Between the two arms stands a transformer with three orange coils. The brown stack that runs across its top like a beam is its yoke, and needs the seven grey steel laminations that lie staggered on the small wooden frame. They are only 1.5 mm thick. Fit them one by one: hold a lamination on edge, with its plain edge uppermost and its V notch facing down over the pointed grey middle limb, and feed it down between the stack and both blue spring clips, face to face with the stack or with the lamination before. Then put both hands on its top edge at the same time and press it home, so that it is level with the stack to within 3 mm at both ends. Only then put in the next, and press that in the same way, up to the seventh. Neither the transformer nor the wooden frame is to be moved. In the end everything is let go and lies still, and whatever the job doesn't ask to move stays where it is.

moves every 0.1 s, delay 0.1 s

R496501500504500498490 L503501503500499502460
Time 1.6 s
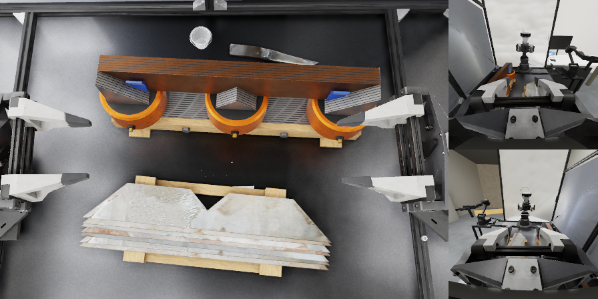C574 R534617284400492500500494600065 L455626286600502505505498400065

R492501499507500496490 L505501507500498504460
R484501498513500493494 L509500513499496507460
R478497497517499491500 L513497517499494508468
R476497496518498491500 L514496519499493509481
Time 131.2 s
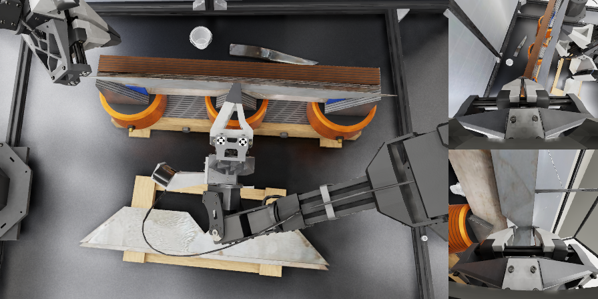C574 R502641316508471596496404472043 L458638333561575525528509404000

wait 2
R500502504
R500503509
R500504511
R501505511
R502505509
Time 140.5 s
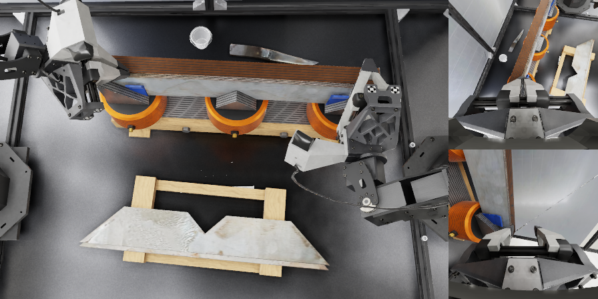C574 R552643321507521598495402521055 L458653326561575526529509405000

R488476471487492489500 L501472507
R487478472489490488500 L503467513
R485481474490488487500 L502466518501499497500
R484484475491487487500 L502466520501499497500
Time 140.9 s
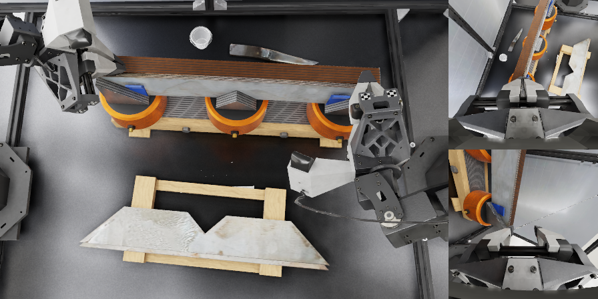C574 R549637312503535594474410535055 L458647327559577524528508404000

R483488476492486488500 L501472519
R482491477492485488500 L501478516
R480494478492484489500 L501485511
R479496478492483489500 L502488507
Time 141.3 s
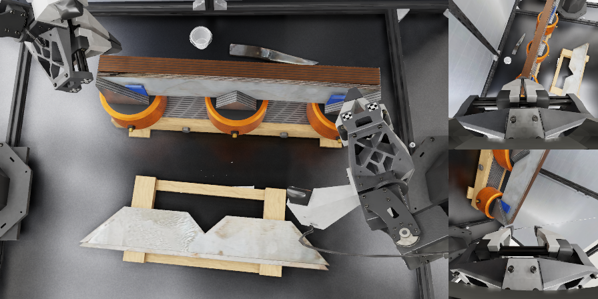C574 R544635304495545589450421537055 L458641331560577524528508404000

R478499478493483490500 L502491505
R477501478493482490500 L502490504
R475504479494482489500 L501491504
R474506480495481489500 L502491504
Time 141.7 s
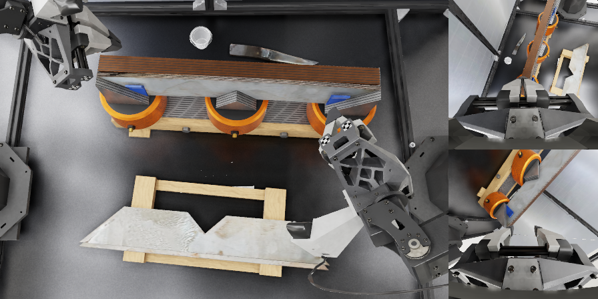C574 R538636297485554583431434530055 L458640332560577524528508404000

R474509480495481489500 L501493504
R473509479495481490500 L500496502
R473511480496481489500 L500497501
R472512480496481489500 L500498501
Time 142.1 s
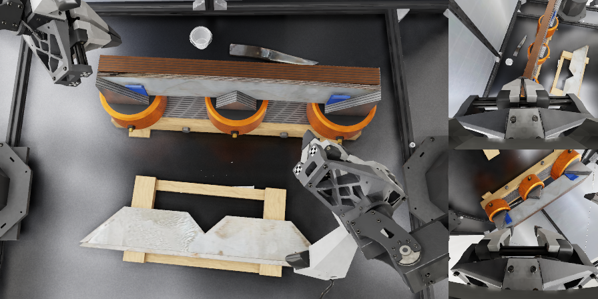C574 R531640291477561576415449515055 L458639333561576525529508405000

R472513480496481489500
R472513481496481489500
R472514482496482489500
R472514483496483489500
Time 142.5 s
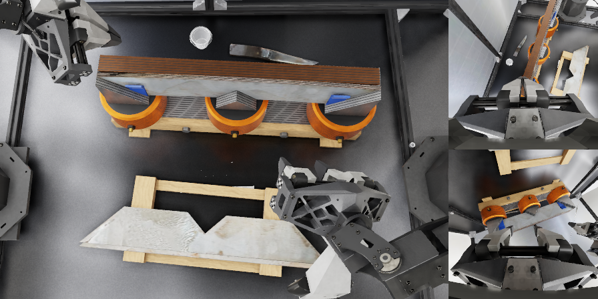C574 R523646284470568567407465495055 L458639333561576525529508405000

R472515485496483488500
R472515485496483488500
R472515485496484488500
R472516485496484488500
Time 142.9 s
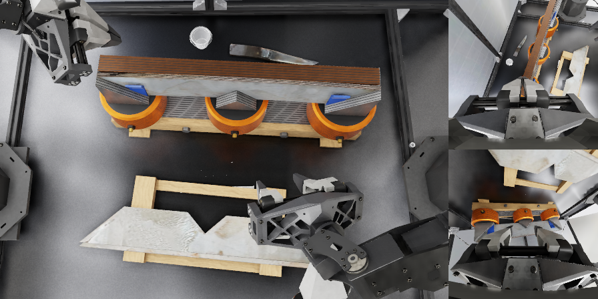C574 R516653278470576558405482474055 L458639333561576525529508405000

R473516486496484487500
R473516486495484487500
R474515486495484488500
R474515486494484488500
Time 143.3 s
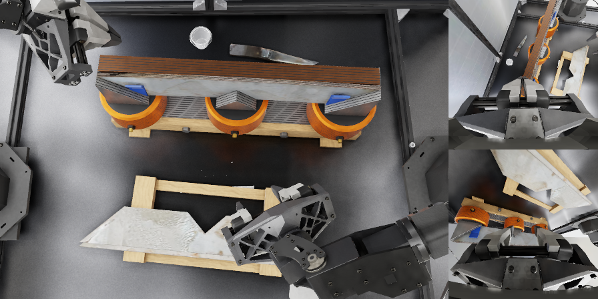C574 R510659274473582550410497456055 L458639333561575525529508405000

R474515486494484488500
R475515487494485487500
R476515487494485488500
R477515488493484488500
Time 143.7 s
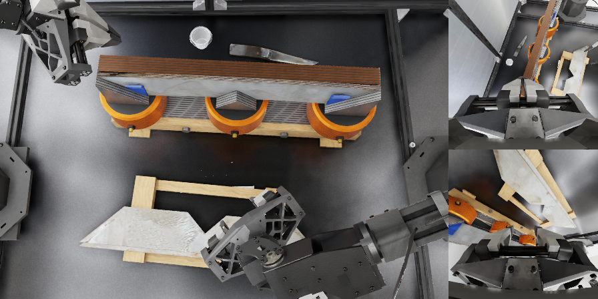C574 R502667268481590539424512436055 L458639333561575525529508405000

R478515488492484489500
R478514489492484490500
R479514490492483490500
R480515489492483491500
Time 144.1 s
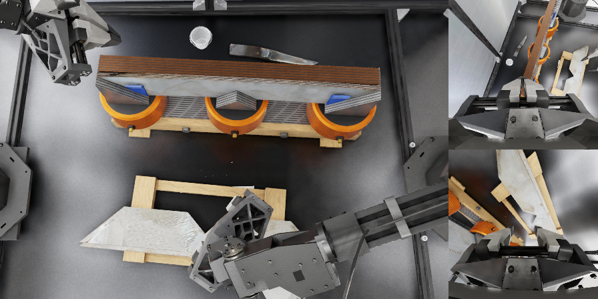C574 R497675264489595529443518420055 L458638333561575525529508405000

R482515491491483492500
R483515492491483492500
R484514493490482493500
R485513495491484495500
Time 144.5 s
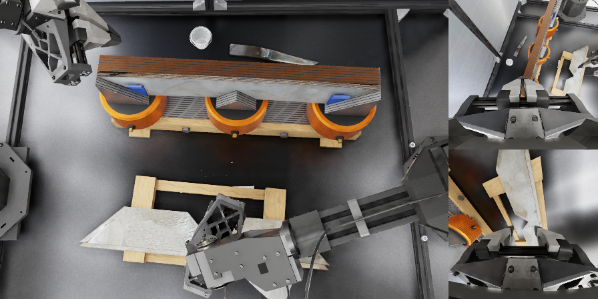C574 R493682260497598519467517407055 L458638333561575525529508405000

R488507497493489498500
R489504497493492500500
R489503498492493501500
R490504498492493502500
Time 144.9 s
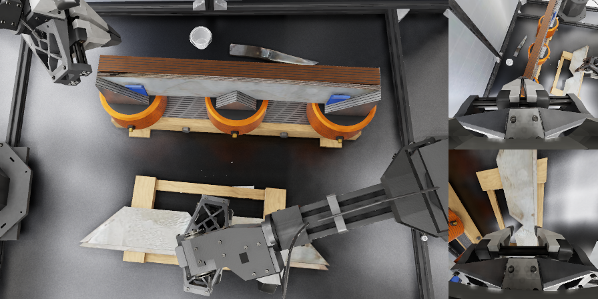C574 R491688259502599511482511402055 L458638333561575525529508405000

R490502500493495502500
R492502500494496502500
R494503500493497502500
R494503500492499503500
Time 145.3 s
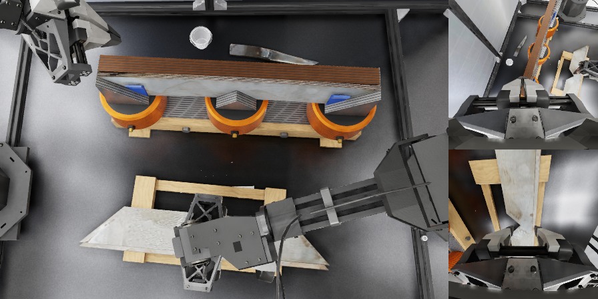C574 R490690259501600504489504401055 L458638333561575525529508405000

R495503501493501502500
R496499501496501502500
R497497501
R497496501
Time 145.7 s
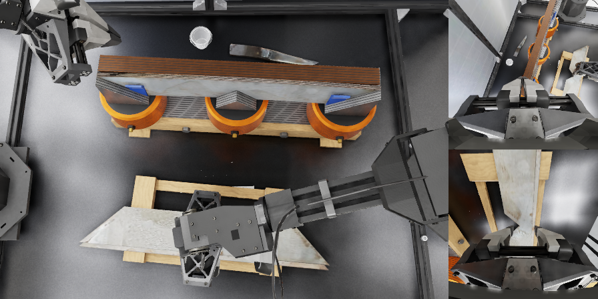C574 R489692258500600497491497400055 L458638333561575525529508405000

R497496500
R497496500
R497496501
R497496501
R498496501
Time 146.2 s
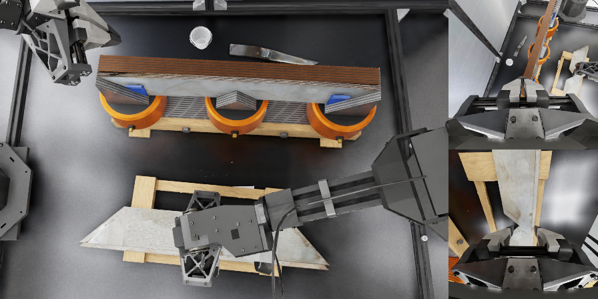C574 R489692258500600497491497400055 L458638333561575525529508405000

R498497500
R499497500
R499497500
R498496500
R499497500
R499498500
R499498500
R499498500
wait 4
R500503500
R500506500499499500500
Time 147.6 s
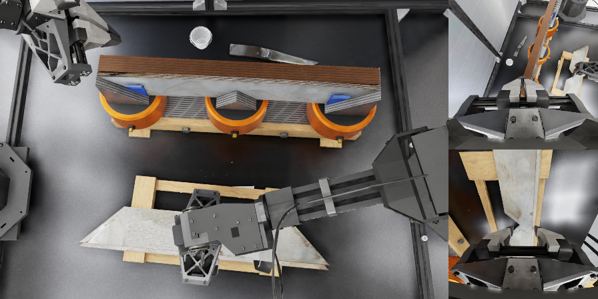C574 R489691259499600497490496401055 L458638333561575525529508405000

R502509499
R503510500
R504512500
R504513500
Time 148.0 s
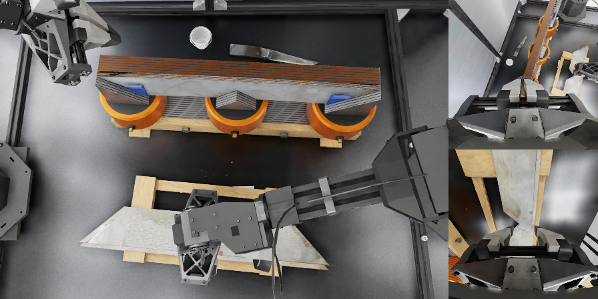C574 R488692258497600495491495401055 L458638333561575525529508405000

R505514500
R506515501501499497500
R507515500501499496500
R507515501501500496500
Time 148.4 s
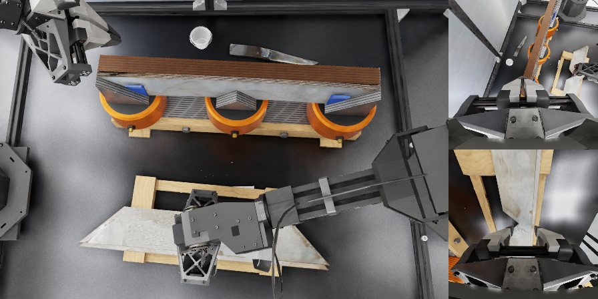C574 R487692258496600495492495400055 L458638333561575525529508405000

R507515501501500496500
R507515501501500496500
R507515501501500496500
R507515501501500496500
R505510500
R503506500
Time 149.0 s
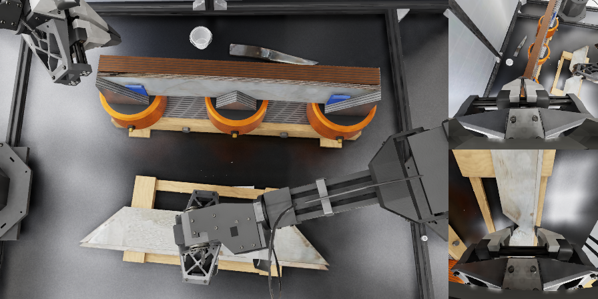C574 R488695259498600496492496400055 L458638333561575525529508405000

R502503500
R502503500
R502503500
R502503500
R502503500
R501502500
R501502500
R501502500
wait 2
R501502500500500500475
R501501500500500500475
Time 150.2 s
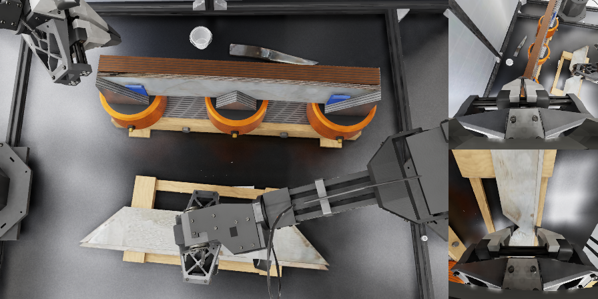C574 R488695258498600495492495400050 L458638333561575525529508405000

R501502502501500499486
R500501503500500500488
R501502504501500499488
R501502503501500499488
R501502503
R501502504
R501502504
R501502504
R501499503
R501496504
R501487504506500499490
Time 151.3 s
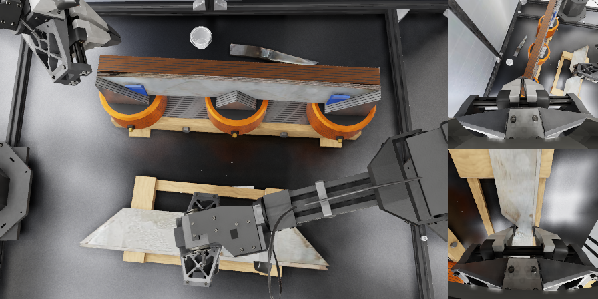C574 R488695258498600495492495400043 L458638333561575525529508405000

R501477504510500499490
R498463501516502500490
R494451496519504502490
R494446492517508506490
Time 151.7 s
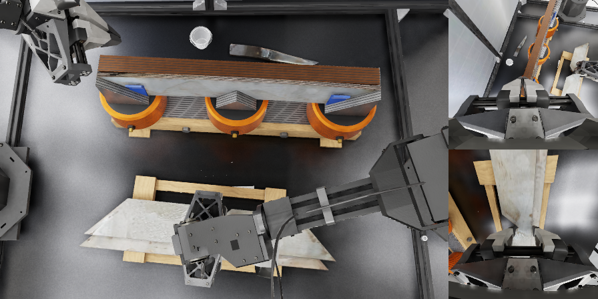C574 R491690261504599510489511401043 L458638333561575525529508405000

R495447492515513509490
R495447495512516512490
R494445495510517514490
R495443494509516517490
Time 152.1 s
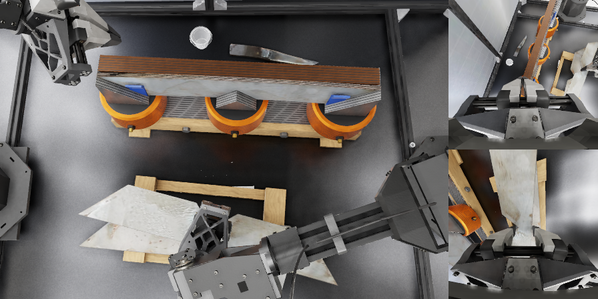C574 R491679259504596529472529409043 L458638333561575525529508405000

R495441493508516519490
R496444493507515520490
R497446494507514520490
R498448494507514521490
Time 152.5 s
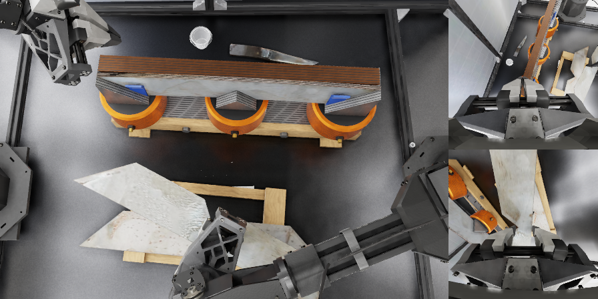C574 R492668259497591541448534421043 L458638333561575525529508405000

R499449496507514521490
R499451496506513522490
R500453497506513523490
R501456498505513523490
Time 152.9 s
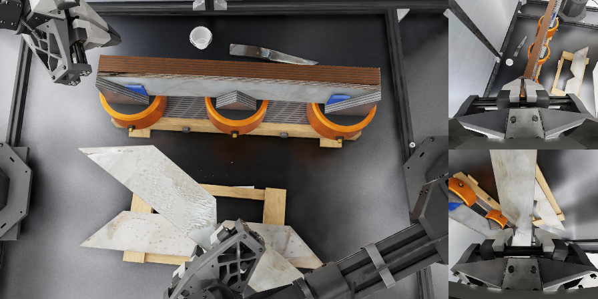C574 R492658258488585552428529437043 L458638333561575525529508405000

R503459499505512522490
R503462501505512522490
R503464503505512522490
R504467504505512522490
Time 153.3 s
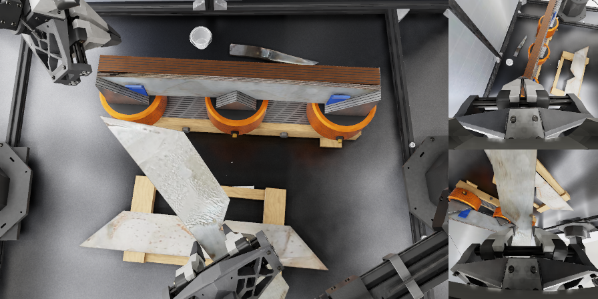C574 R493651259480577561413515452043 L458638333561575525529508405000

R504468504505512523490
R504469505504512523490
R504470506504512523490
R504472509504512522490
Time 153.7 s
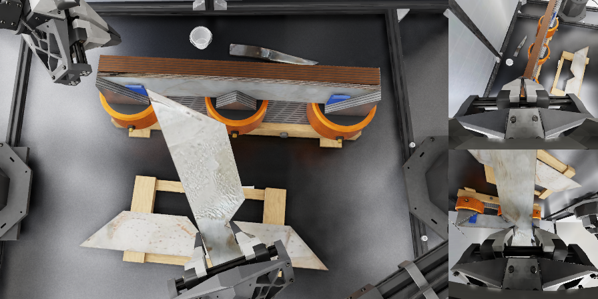C574 R494646261475567570405498468043 L458638333561575525529508405000

R504473510504512522490
R504475511504512523490
R504476512504513523490
R504477512504513522490
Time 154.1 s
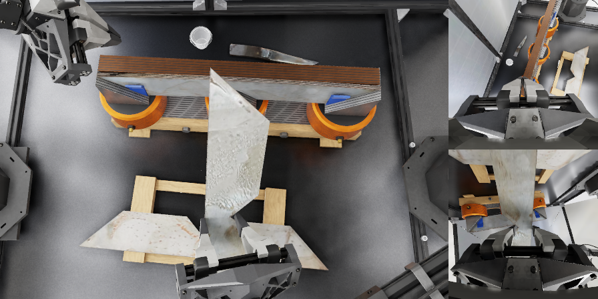C574 R495644265474556579404477484043 L458638333561575525529508405000

R503478513504513522490
R503481515505513522490
R503484518505513522490
R503487520506513521490
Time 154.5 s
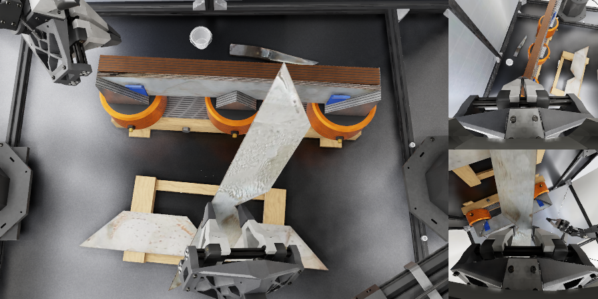C574 R497641270476546586410456498043 L458638333561575525529508405000

R502488522506514521490
R501491524507514520490
R501493525507514520490
R501494525508513520490
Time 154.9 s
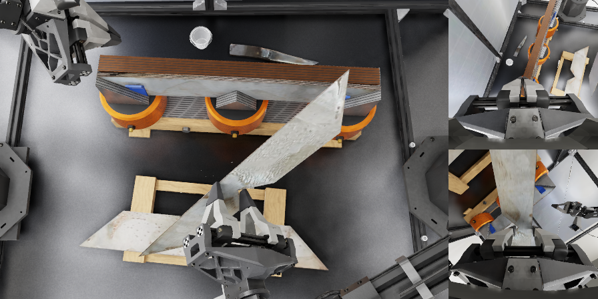C574 R498640277483535592423437509043 L458638333561575525529508405000

R501494526508513521490
R500494527509512521490
R501495528509512521490
R501495528510511521490
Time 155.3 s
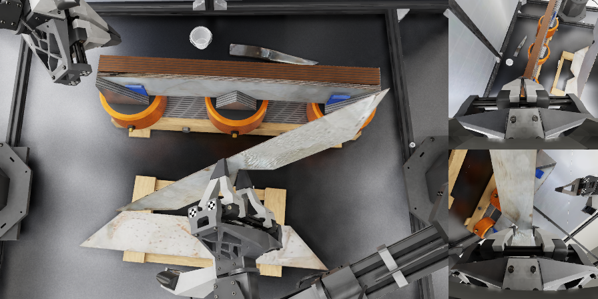C574 R499641285492523597441420514043 L458638333561575525529508405000

R500495528510510521490
R500494529510509522490
R501494529511508522490
R500495529512507522490
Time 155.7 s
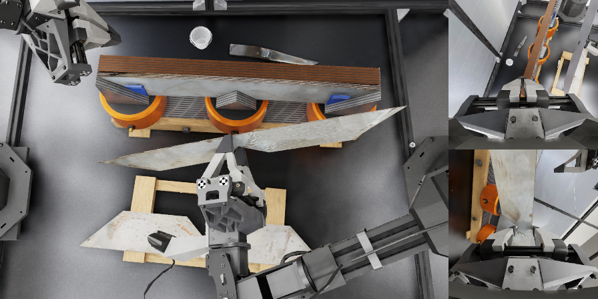C574 R500642295500512599463408511043 L458638333561575525529508405000

R500494529512506522490
R500493529513504521490
R500492527514502519490
R499491519511500514490
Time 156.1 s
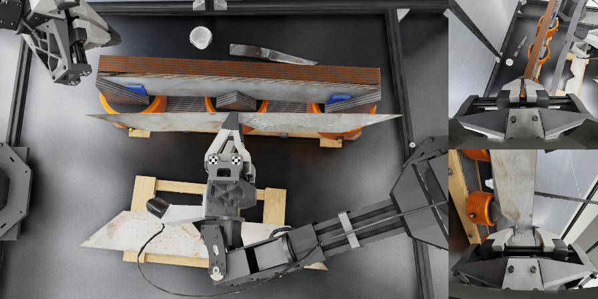C574 R501643305507499600486401500043 L458638333561575525529508405000

R499491515512499509490
R499490513512499506490
R499490512511499505490
R499490511510499504490
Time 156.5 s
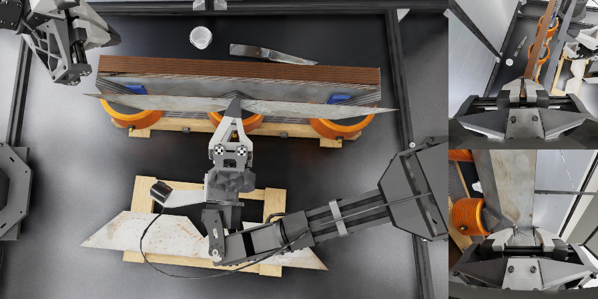C574 R502643310507488599493401489043 L458638333561575525529508405000

R499490510509499504490
R499490506507499504490
R499491506507499504490
R499491507508499503490
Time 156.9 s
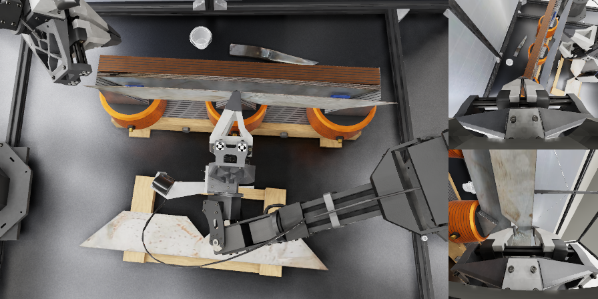C574 R502643313507479598494402480043 L458638333561575525529508405000

R499490507507499503490
R499491505505499503490
R499490503503499504490
R499491500502499504490
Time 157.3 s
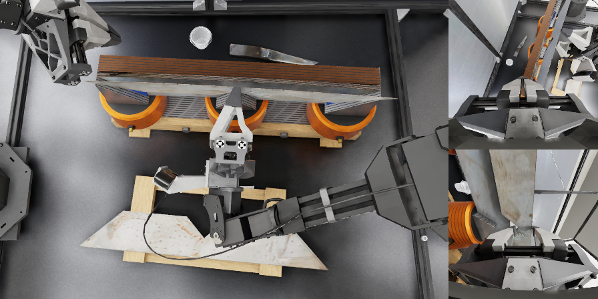C574 R502643315507473596493404473043 L458638333561575525529508405000

R499491500501499504490
R499491500501499504490
R499491500501499504490
R499492500501499503490
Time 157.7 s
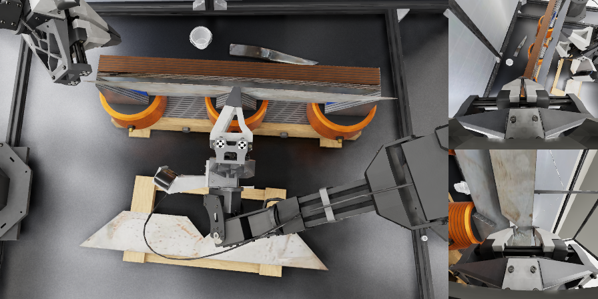C574 R502643315507472596494404473043 L458638333561575525529508405000

R499493500501499503490
R500494500
R501494500
R500495500
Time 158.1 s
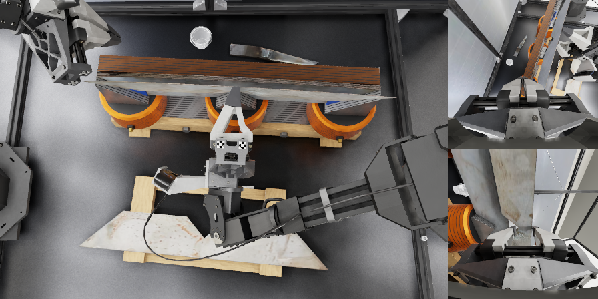C574 R502642315506471596495404472043 L458638333561575525529508405000

R500496500
R500498501
hold
hold
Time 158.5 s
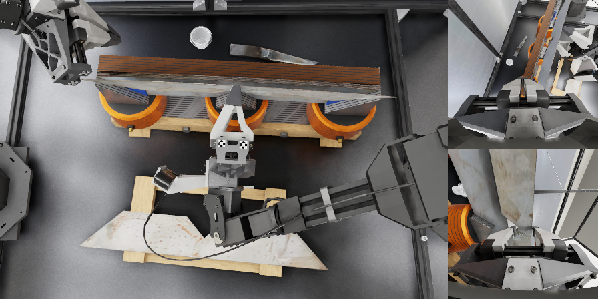C574 R502641315507471596496404472043 L458638333561575525529508405000

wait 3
R500501504
R501502509500499501490
R501503510
R501504510
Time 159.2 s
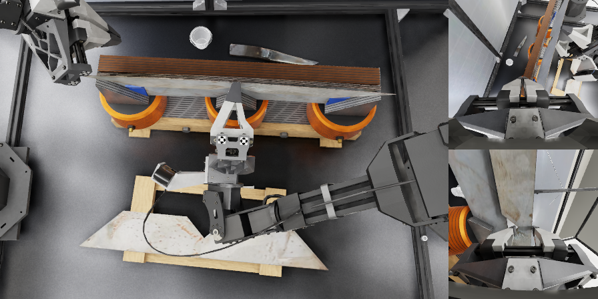C574 R502641317507472596498404472043 L458638333561575525529508405000

R501505507
R502506505
R501509502
R501511501
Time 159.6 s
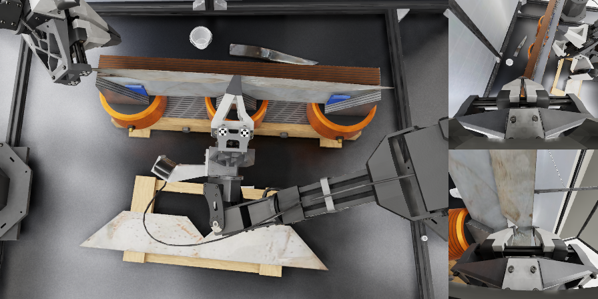C574 R502641319507472596499404472043 L458638333561575525529508405000

R501515501
R501519500500500497490
R501520500500500496490
R501521501498500495490
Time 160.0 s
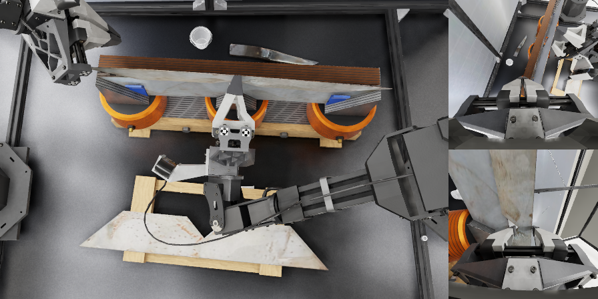C574 R502642320507472596502404472043 L458638333561575525529508405000

R500521501496500496490
R500522502495500496490
R501519501497500496490
R501518501495500496490
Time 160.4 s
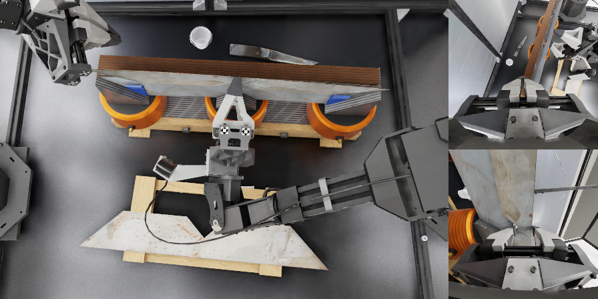C574 R502645320507476597502403476043 L458638333561575525529508405000

R501518502493500496490
R501516501494500497490
R502512500497500498490
R502510500
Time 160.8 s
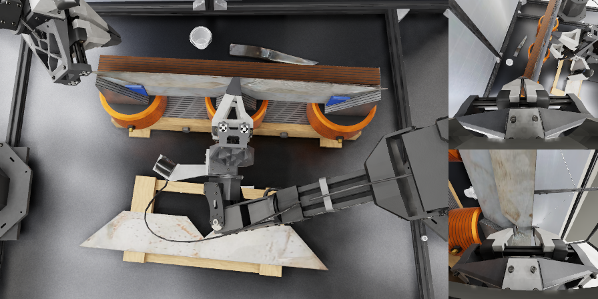C574 R502647321506480598500402480043 L458638333561575525529508405000

R502510499
R502510499
R502510499
R502509500499501497490
R502509500499501497490
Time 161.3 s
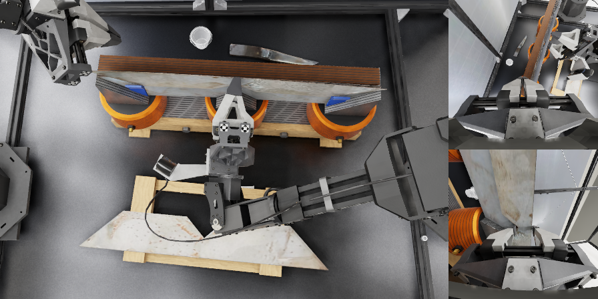C574 R502648321506481598501402481043 L458638333561575525529508405000

R501507500
R500506500
R500506500
R500504499
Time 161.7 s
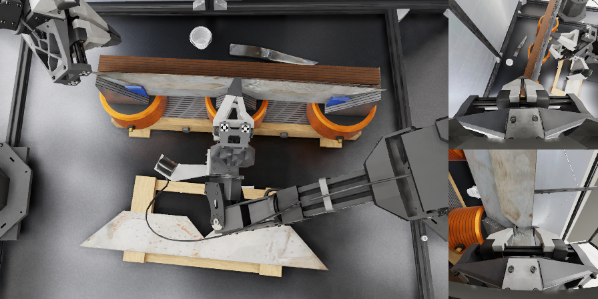C574 R502649321507482598500402482043 L458638333561575525529508405000

hold
hold
hold
R500498499501499500514
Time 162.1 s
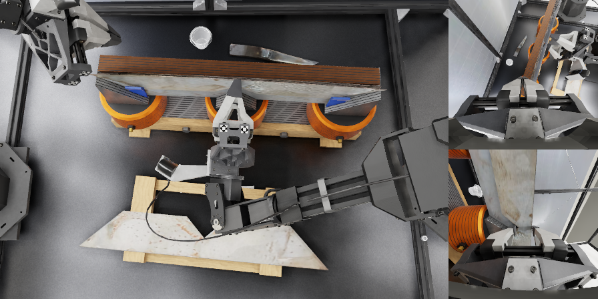C574 R502650321507482598498402482043 L458638333561575525529508405000

R500496498500500500513
R506492494496500500509
R512487488491499501500
R522477489490498503500
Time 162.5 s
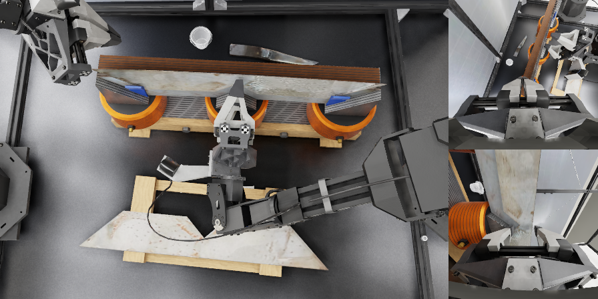C574 R504651320508485599495401485055 L458638333561575525529508405000

R529470493491498504500
R534469499492499504500
R525476501494500503500
R525478501494500503500 L500501498
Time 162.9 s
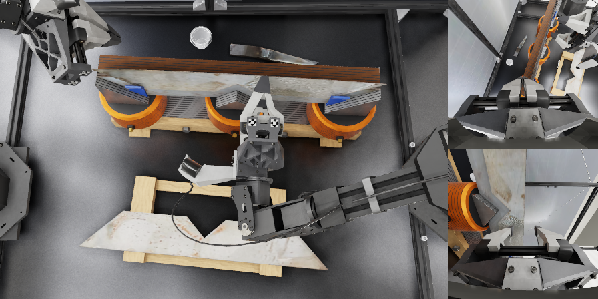C574 R514644319507496600496400496055 L458638333561575525529508405000

R529478501493499503500 L500501496
R535475501492498503500 L500502494
R525481501495498503500 L499503493
R526484501495499503500 L500505491
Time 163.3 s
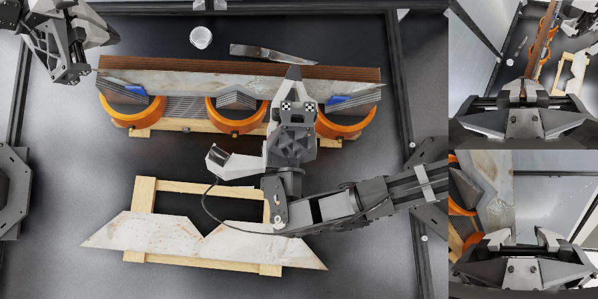C574 R524638319508504600497400505055 L458638333561575526529509405000

R531485503493499502500 L500505491
R537484504492499502500 L500506490
R525488503495499502500 L500505492
R525490503498499502500 L499506491
